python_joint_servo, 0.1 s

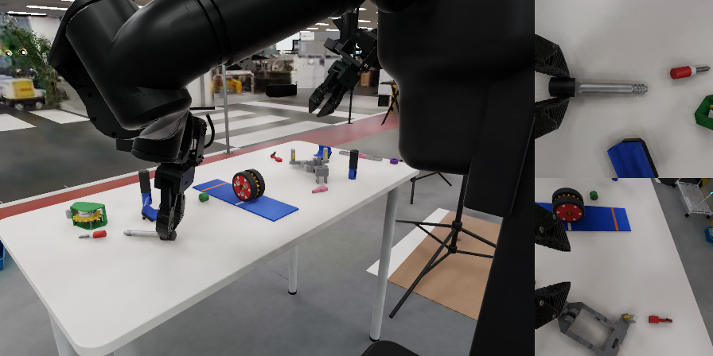R joints -11 -60 0 -117 -140 53 -62, 429 -250 219, 45 34 -83, -6 -91 -40, 39. L joints -45 60 -67 -105 136 9 72, 418 288 18, 17 11 -98, 55 -83 0, 24. Camera -232 644 403, 65 -68 -34, -72 -70 0
right.servo_j([-0.186, -1.047, -0.008, -2.042, -2.435, 0.931, -1.086])
right.gripper.move(0.039)
left.servo_j([-0.792, 1.049, -1.178, -1.824, 2.371, 0.158, 1.254])
left.gripper.move(0.024)

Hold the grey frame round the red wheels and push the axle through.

right.servo_j([-0.291, -1.062, 0.137, -1.980, -2.518, 0.834, -1.239])
right.gripper.move(0.038)
left.gripper.move(0.000)
